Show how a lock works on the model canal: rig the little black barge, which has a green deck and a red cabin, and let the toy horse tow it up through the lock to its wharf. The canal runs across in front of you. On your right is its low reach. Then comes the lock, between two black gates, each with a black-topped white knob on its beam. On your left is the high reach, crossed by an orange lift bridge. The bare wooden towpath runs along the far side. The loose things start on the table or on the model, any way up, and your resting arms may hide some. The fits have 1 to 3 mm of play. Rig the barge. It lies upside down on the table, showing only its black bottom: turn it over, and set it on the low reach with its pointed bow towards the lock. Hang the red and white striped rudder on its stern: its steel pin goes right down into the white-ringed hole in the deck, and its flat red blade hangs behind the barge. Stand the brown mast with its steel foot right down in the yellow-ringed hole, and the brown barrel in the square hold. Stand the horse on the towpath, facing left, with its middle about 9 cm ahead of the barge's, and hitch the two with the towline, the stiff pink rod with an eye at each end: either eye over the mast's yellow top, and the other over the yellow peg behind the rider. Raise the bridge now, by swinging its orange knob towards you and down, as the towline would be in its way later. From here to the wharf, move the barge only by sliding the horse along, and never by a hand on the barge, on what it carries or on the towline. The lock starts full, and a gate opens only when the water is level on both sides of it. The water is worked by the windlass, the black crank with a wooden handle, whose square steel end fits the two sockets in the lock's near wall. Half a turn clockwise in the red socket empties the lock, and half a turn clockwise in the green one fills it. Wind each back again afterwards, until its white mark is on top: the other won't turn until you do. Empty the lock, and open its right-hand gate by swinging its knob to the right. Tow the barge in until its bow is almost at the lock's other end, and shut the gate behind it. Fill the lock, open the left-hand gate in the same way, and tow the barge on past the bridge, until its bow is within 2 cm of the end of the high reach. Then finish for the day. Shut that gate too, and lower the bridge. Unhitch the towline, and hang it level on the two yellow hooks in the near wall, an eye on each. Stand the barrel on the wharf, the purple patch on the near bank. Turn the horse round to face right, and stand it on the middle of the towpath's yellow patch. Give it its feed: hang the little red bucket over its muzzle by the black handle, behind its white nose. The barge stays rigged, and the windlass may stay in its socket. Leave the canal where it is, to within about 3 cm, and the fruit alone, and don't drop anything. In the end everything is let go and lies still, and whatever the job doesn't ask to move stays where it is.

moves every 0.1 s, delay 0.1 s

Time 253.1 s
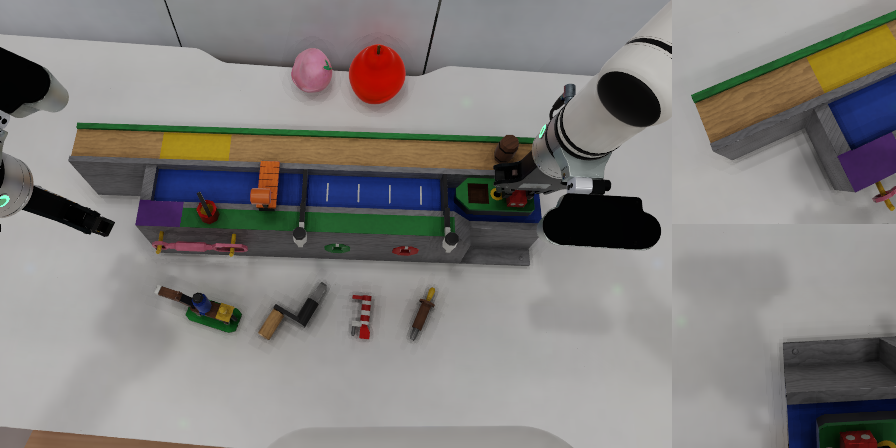C568 R554666328501598519400500506021e587576273 L428653315509598520591500458041e398538264

R500507499
R500508499
R500506499
R500505499
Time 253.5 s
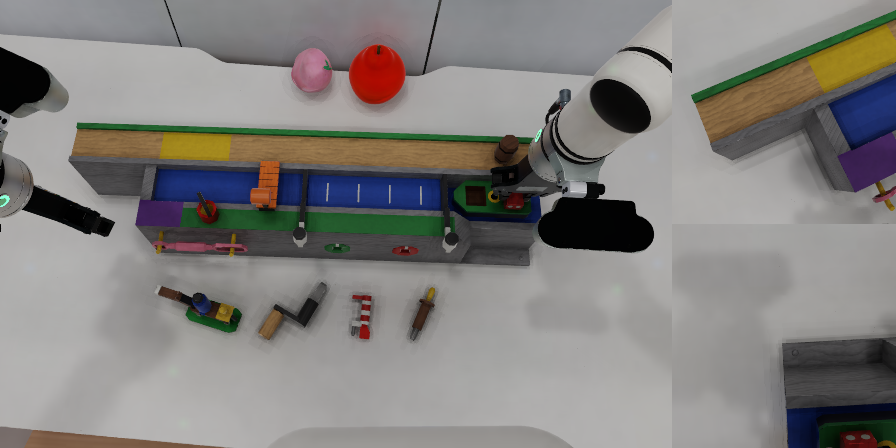C568 R554669328501598519400500506021e587578273 L428653315509598520591500458041e398538264

R500505499
R500504498
R500502498
hold
